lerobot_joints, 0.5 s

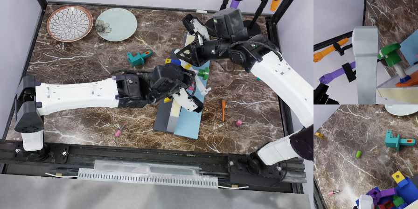R joints 40 88 85 -40 -27 6, 294 -89 284, 25 75 -61, 72 -56 -41, 14. L joints -73 112 99 -16 -24 92, 230 -124 264, 61 -66 -44, -10 49 -87, 14. Camera -156 -26 926, 39 1 -92, 6 -100 2
{"right_j1.pos": 39.6, "right_j2.pos": 87.7, "right_j3.pos": 84.6, "right_j4.pos": -39.9, "right_j5.pos": -27.1, "right_j6.pos": 6.4, "right_grip.pos": 15, "left_j1.pos": -73.3, "left_j2.pos": 112.3, "left_j3.pos": 99.0, "left_j4.pos": -15.7, "left_j5.pos": -23.7, "left_j6.pos": 92.4, "left_grip.pos": 15}

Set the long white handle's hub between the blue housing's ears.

{"right_j1.pos": 39.6, "right_j2.pos": 87.7, "right_j3.pos": 84.6, "right_j4.pos": -39.9, "right_j5.pos": -27.1, "right_j6.pos": 6.4, "right_grip.pos": 25, "left_j1.pos": -73.3, "left_j2.pos": 112.3, "left_j3.pos": 99.0, "left_j4.pos": -15.8, "left_j5.pos": -24.1, "left_j6.pos": 92.2, "left_grip.pos": 1}
